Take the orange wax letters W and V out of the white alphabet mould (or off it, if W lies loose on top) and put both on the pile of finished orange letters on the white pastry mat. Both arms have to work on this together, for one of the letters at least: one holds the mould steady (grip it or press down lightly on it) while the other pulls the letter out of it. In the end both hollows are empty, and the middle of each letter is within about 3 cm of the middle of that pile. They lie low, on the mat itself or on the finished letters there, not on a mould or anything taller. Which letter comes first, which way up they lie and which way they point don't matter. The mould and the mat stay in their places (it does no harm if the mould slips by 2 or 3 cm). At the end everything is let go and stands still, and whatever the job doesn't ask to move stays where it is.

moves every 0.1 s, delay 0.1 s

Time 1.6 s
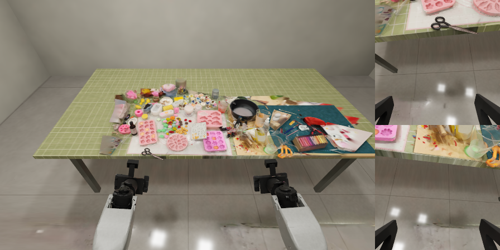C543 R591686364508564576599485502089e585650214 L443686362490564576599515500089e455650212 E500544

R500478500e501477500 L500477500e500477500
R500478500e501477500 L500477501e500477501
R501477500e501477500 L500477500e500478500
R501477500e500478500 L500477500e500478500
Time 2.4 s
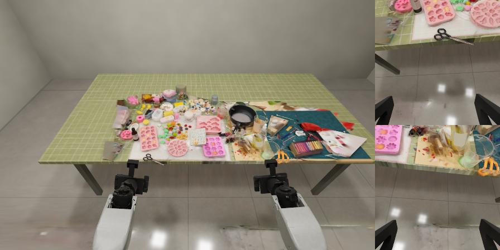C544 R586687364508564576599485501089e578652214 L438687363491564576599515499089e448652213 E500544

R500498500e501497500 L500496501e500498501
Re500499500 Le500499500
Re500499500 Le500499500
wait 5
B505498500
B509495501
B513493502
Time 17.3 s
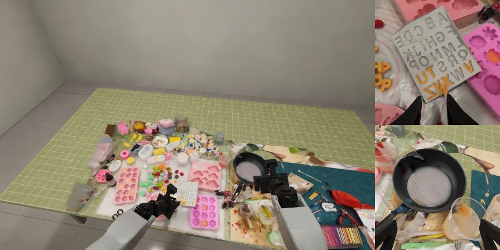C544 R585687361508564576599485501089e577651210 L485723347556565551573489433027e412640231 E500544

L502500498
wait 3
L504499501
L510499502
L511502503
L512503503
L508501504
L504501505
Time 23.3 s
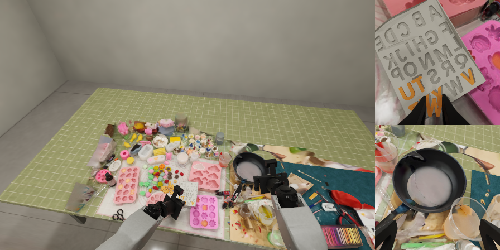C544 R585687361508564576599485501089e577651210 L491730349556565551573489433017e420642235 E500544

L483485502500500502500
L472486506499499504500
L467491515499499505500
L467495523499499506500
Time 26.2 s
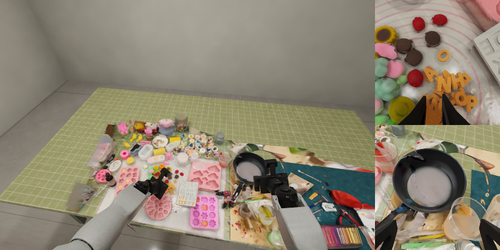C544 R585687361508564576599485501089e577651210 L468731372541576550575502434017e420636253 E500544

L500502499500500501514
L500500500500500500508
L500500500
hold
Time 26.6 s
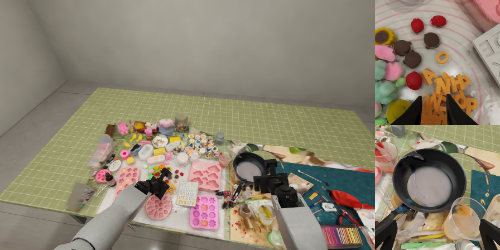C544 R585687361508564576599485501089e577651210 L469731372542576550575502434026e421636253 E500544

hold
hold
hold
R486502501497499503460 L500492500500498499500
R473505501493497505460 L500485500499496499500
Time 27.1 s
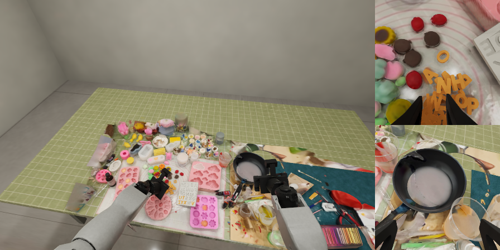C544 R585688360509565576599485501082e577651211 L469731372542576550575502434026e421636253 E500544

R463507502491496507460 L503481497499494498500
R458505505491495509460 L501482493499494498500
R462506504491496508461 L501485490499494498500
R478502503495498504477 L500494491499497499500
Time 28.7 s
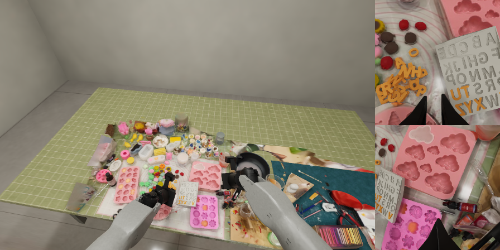C544 R540703360471587541596523518000e596648237 L483723358536573558589491455016e423645233 E500544

R480499506495497504500e506490523 L509500487499496499500
R479503507494497505500 L509498487499495498500
R473507507492497506500 L512496485499494497500
R477502504495498504500e503488525 L510499487499497498500
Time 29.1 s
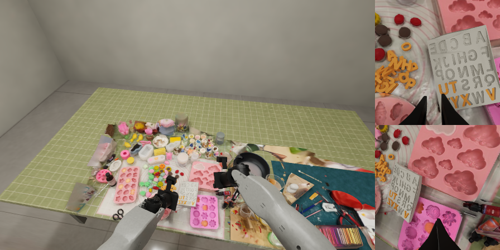C544 R531705361465588531593530520000e596645246 L486722354534572560591489461016e425647228 E500544

R473503504494497505500e500488526 L511502485499497498500
R475506508493497506500 L511500486499495498500
R476511512492497506500 L513498486499494498500
R471514509492497507500 L517500485499495497500
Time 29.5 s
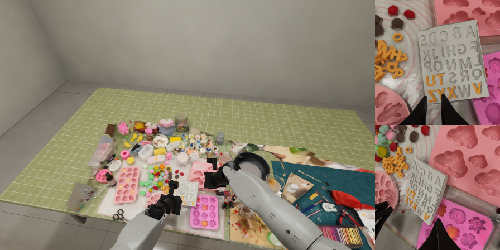C544 R520710361456588520589540520000e593642256 L489723349532572561593486467016e428649223 E500544

R468514506492496507500e485483535 L517502488499495497500
R474513505493497505500e489482533 L514502491499495498500
R485508510495498503500 L510500495499496498500
R495502515498500502500 L507498497500497498500
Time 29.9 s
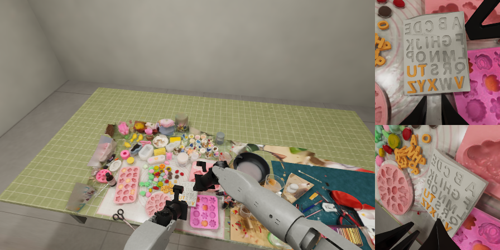C544 R507717359447585506584551520000e587637267 L496724344531572562595483473016e433651218 E500544

R494502510498499502500 L505499499
R492505503498499502500e497487518 L504500500500498500500
R490506501498499502500e498487517 L504501500
R494502505498499502500 L503501500500498499500
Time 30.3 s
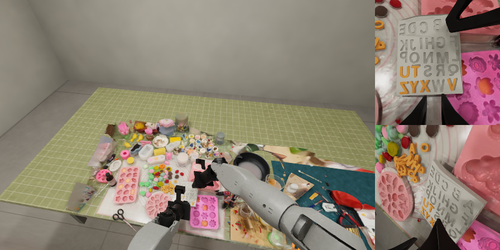C544 R505720362445583502582554519000e584633273 L498724344531572563595481475016e436651217 E500544

R499500510 L502501500
R497500508499500501500 L502502500
R494501504e495489513 L502502500499498500500
R494502501e498489513
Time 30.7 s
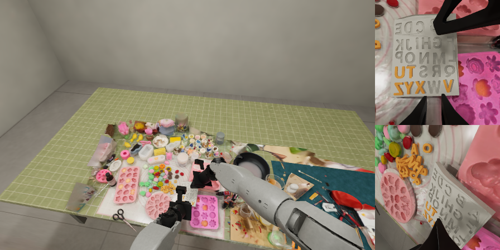C544 R504722363443582500581556518000e582631277 L500725344531571563595480476016e437652217 E500544

R497497504
R501494508
R501495505 L498500500
R501497502
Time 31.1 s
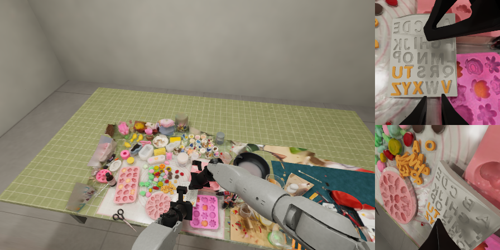C544 R501722363443582499581556519000e581629279 L500725345530571563595480477016e438652217 E500544

hold
hold
hold
hold
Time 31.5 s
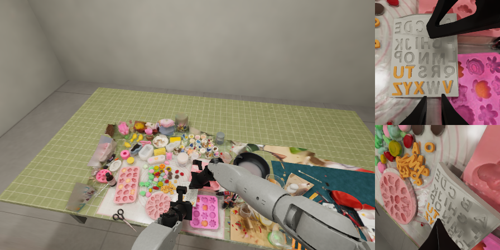C544 R502722363443582500581556519000e581629279 L500725345530571563595480477016e439652217 E500544

hold
R498506498 L504499501
R496512496 L507499502
R497511496 L508498503
R494508496e492495506 L508500503
R495507498e493493507 L507501505
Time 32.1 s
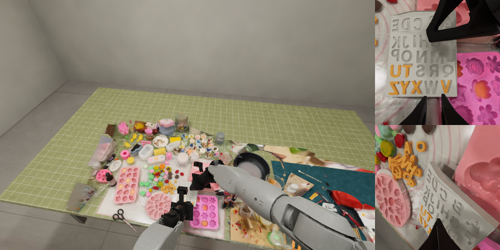C544 R502726363443582500581556518000e580629280 L501726345530572563595480478016e440652218 E500544

R497505500 L506502504
R499501505 L506502503
R498500503 L506503502
R499501501 L506504502
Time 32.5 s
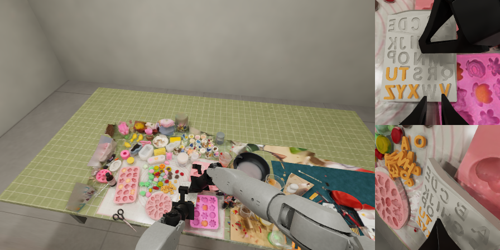C544 R501729362443582500581556517000e578628281 L502728346529572563596480479016e441652219 E500544

R498501500 L505504502
R498500499e498494506 L505500502
Re499494506 L504497502
R499496503 L504497501
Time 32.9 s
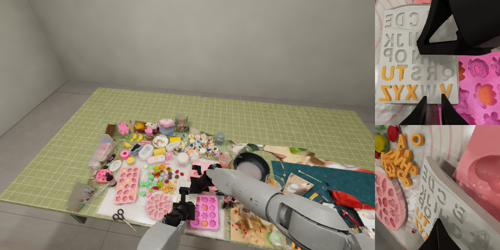C544 R501730361443582499581556518000e578628281 L503730346529572563596480479016e443653220 E500544

R500496505 L503497501
L503497501
R501501497 L503497501
R500500498 L502498501
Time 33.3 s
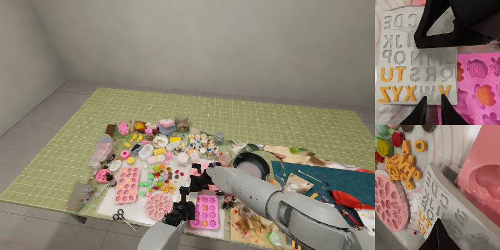C544 R501729363443582500581556518000e578627282 L503730346529572563596480479016e443653220 E500544

L501498500
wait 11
R500500500
R499501499
hold
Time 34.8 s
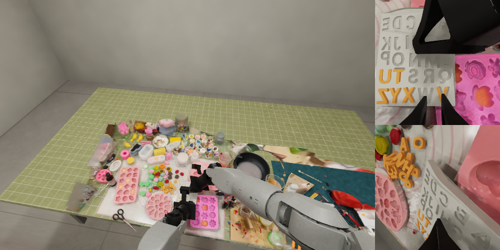C544 R501730362443582500581556518000e578627282 L504729346529572563596480478016e443653220 E500544

R499500500
R499500500
R500501500
R500501499
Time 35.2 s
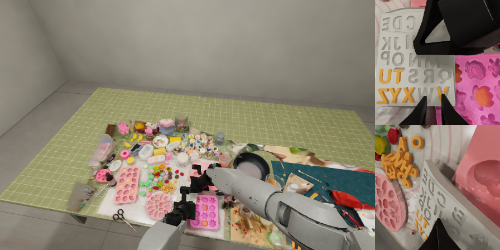C544 R501730362443582500581556518000e577627282 L504729346529572563596480478016e443653220 E500544

R499501499
R500501500
R499501500
R499501499
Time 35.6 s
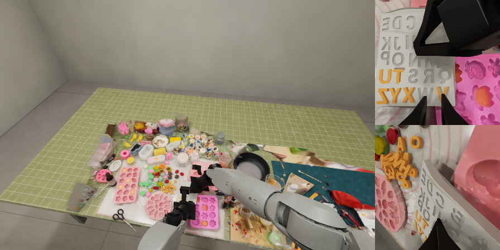C544 R501731362442582500580557518000e577627282 L504729346529572563596480478016e443653220 E500544

R500501499e503497501
R500502499e504497501
hold
R502500502e504499499
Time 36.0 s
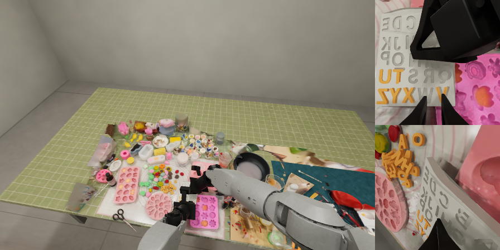C544 R500731361441581499580558518000e576627283 L504729346529572563596480478016e443653220 E500544

R503501501e504500499
R502501501e504500499
R503501501 L502499501
R503501501 L503499501
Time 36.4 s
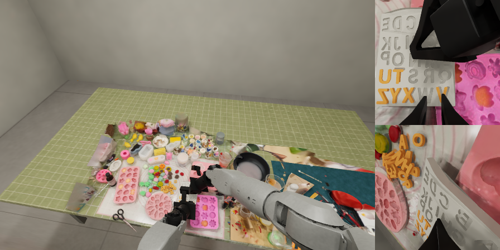C544 R500731361441581499580558518000e576627283 L504729346529572563596480478016e443653220 E500544

R502501501 L504499501
R502501500 L504499502
R503501500 L503500502
R502500500 L502500502
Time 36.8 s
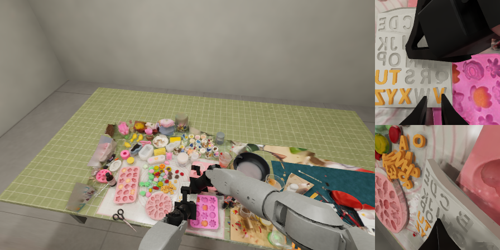C544 R499731361441581500580558518000e575626283 L505730346530572563595480478016e443653221 E500544

L501501501
hold
R501500500 L502501501
L502501501
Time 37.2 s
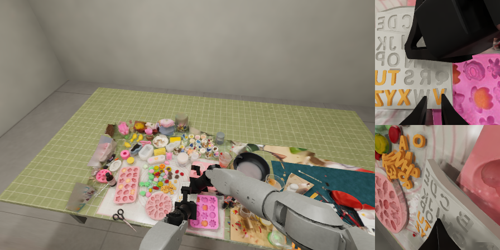C544 R499731361442581500580558518000e575626283 L505730347529572563596480478016e444653221 E500544

L502501503
L502500504
L502500505
L503499506
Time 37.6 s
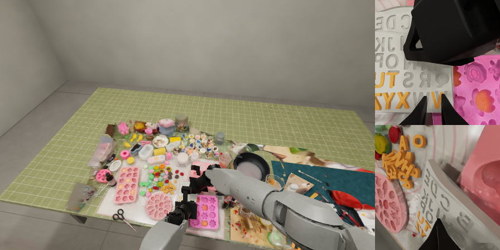C544 R499731361442581500580557518000e575626283 L505731348529572563596480478016e445653222 E500544

L503499505
R501500500 L503499504
L502499502
hold
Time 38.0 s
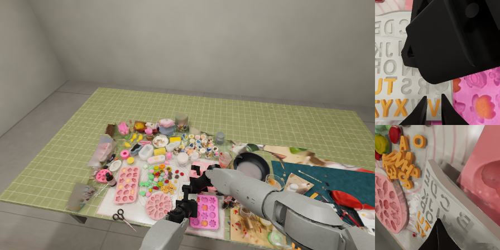C544 R499731362441581500580558518000e575626283 L506731349529572563596480478016e446653224 E500544

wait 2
L500499500500500500495
L500499500500500500495
L500499500500500500495
L500499500500500500495
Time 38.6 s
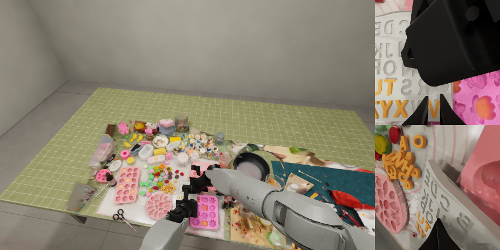C544 R499731362441581500580558518000e575626283 L506731349529572563596480478012e446653224 E500544

L501499500500500500495
L501499500500500500495
L500499500500500500508
hold
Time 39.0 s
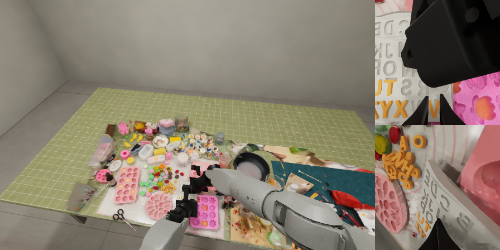C544 R499731362441581500580558518000e575626283 L506731349529572563596480478012e446653224 E500544

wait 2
L497494500
L493489499
L484485501
L476484502500500502500
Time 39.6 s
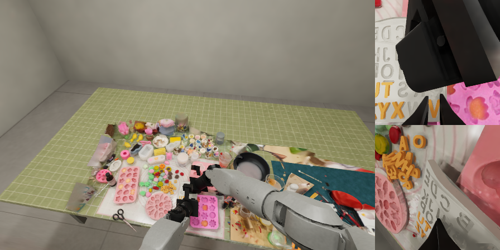C544 R499731362441581500580558518000e575626283 L507728350531571563595479477012e445652224 E500544

L465492510499499505500
L461497516499499506500
L466499517500499505500
L467497523500499505500
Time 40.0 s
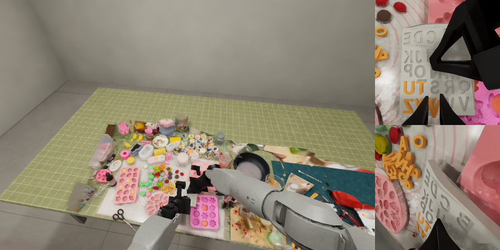C544 R499731362441581500580558518000e575626283 L496727352527574562596484478012e439651224 E500544

L467499525500499506500
L469499524500499506500
L474498525500499505500
L479499523499499504500
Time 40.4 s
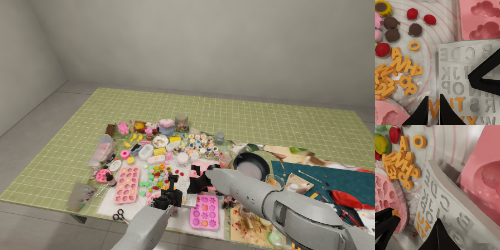C544 R499731362441581500580558518000e575626283 L485728360521575562597491479012e437650231 E500544

L482499521499499503500
L486497518500500503500
L488498514
L491498509
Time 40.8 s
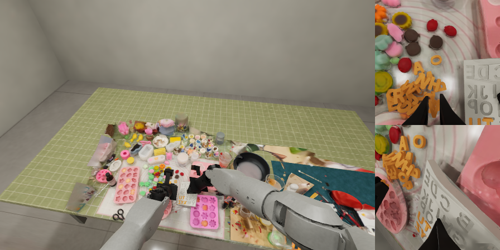C544 R499731362441581500580558518000e575626283 L479728368517577562598494480012e436648237 E500544

L495501505500499502500
L496504504
L495505504
L496503506500500501500
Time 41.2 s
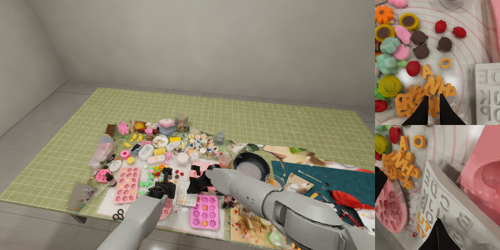C544 R499731362441581500580558518000e575626283 L476730369515577561598496480012e437648240 E500544

L496502507500500502500
L496502507
L498500505
L499498502
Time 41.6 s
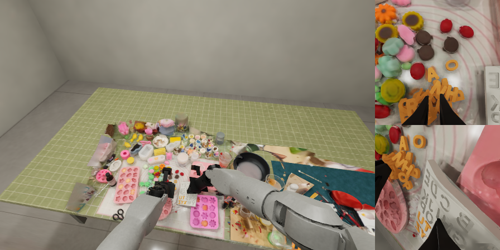C544 R499731362441581500580558518000e575626283 L475731371514578561598498480012e437647242 E500544

L499498501
L499498501
L500498501
L499498501
L499498500
L499498501
L499498501
hold
L500498500
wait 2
L500501500
L500503500
L500504500
L501505499
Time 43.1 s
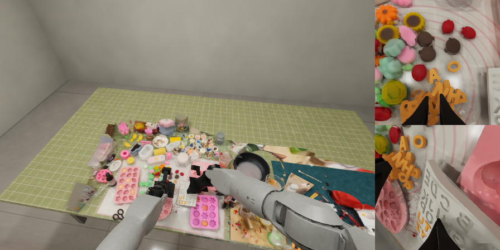C544 R499731362441581500580558518000e575626283 L474732371514578561598498480012e438647242 E500544

L502505499
L502505499
L501502500500500500514
L501500500500500500508
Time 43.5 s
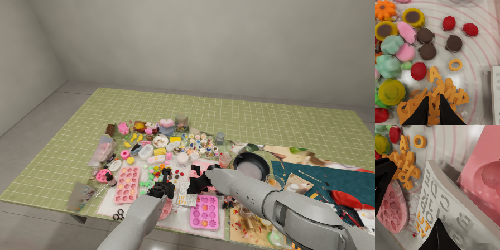C544 R499731362441581500580558518000e575626283 L475734371514578562598498480014e438647243 E500544

hold
hold
hold
hold
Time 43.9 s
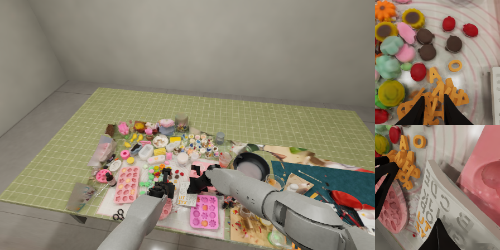C544 R499731362441581500580558518000e576626283 L475734372514577562598498480021e438647243 E500544

R500499500
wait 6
R501490501 L500492500
R501481501 L500484500
R512469498 L499471496
R519461494498500503500 L496464491
R530463490498499503525 L490467481500500500519
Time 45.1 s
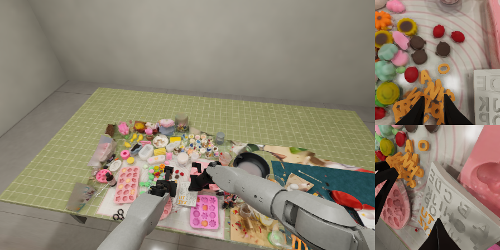C544 R502724362444583502581555520000e584625283 L478727371515577561598497479021e437647240 E500544

R537470487498499502525e556484495 L488472474500500501519
R532477488498500501519e545483498 L490480474500500501512
R526480492 L494484478
R509482500 L495491489
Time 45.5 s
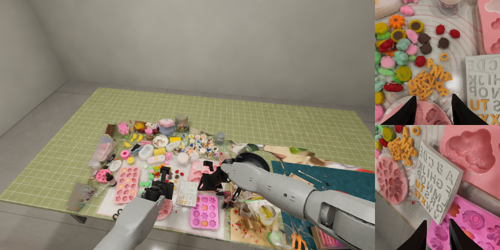C544 R517716358445584500582554518024e603621281 L475717362515577562598498479039e429648231 E500544

R494487499499499503500 L497494497
R489491497498499503500 L498496502
R489492496498499503500 L498496502
R492493496499499503500 L498496502
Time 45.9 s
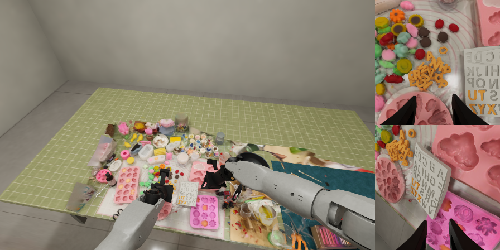C544 R519714359445584501582554518024e607620280 L474716360515578561598498479039e428648228 E500544

R493494496499499503500 L498496502
R495495498 L498497501
R497497499 L498497501
R498498499 L500498501
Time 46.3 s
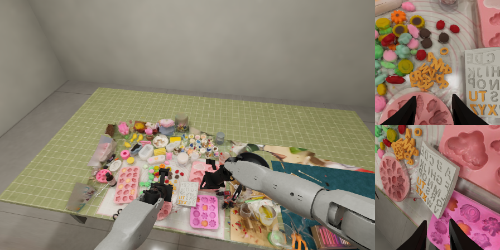C544 R518713358444583500581555519024e607620280 L474716360515578561598498479039e428648228 E500544

R499498499
hold
hold
hold
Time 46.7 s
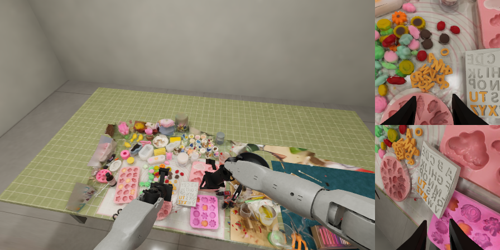C544 R517713358443582500581556518024e607620280 L474716360514578561598498479039e428648228 E500544

hold
hold
hold
hold
